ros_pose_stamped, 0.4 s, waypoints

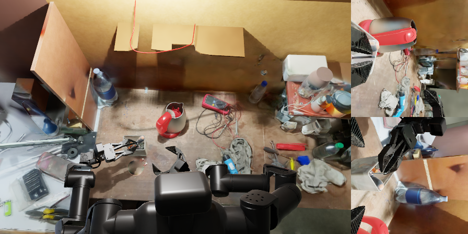R 301 89 245, 60 72 -34, 76 -65 -2, 95. L 366 196 182, 33 -90 -29, -94 -34 -1, 13. Camera 39 19 1462, 34 -2 -94, -4 -100 1
right_pose: {position: {x: 0.3010, y: 0.0889, z: 0.2454}, orientation: {x: -0.745, y: -0.340, z: -0.517, w: 0.247}}
right_gripper: {position: 0.0946}
left_pose: {position: {x: 0.3663, y: 0.1964, z: 0.1820}, orientation: {x: 0.654, y: -0.465, z: 0.491, w: 0.338}}
left_gripper: {position: 0.0131}

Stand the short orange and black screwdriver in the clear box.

left_pose: {position: {x: 0.3610, y: 0.2130, z: 0.2012}, orientation: {x: 0.655, y: -0.464, z: 0.491, w: 0.338}}
left_gripper: {position: 0.0288}
